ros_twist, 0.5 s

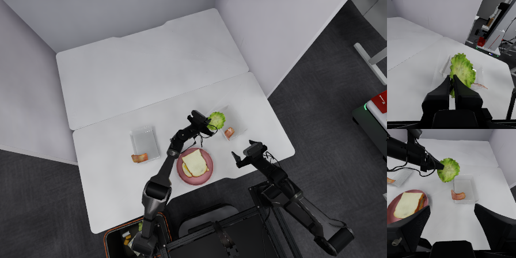R 240 -256 189, 75 16 -64, 21 -98 -1, 99. L 445 -163 147, 32 -80 -51, -87 -47 17, 6. Camera 142 34 1103, 28 -11 -95, -35 -94 0

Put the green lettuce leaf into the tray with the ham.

right_twist: {linear: {x: 0.000, y: 0.000, z: 0.000}, angular: {x: 0.00, y: 0.00, z: 0.00}}
right_gripper: {position: 0.100}
left_twist: {linear: {x: -0.003, y: -0.095, z: -0.020}, angular: {x: -0.15, y: -0.16, z: -0.09}}
left_gripper: {position: 0.000}
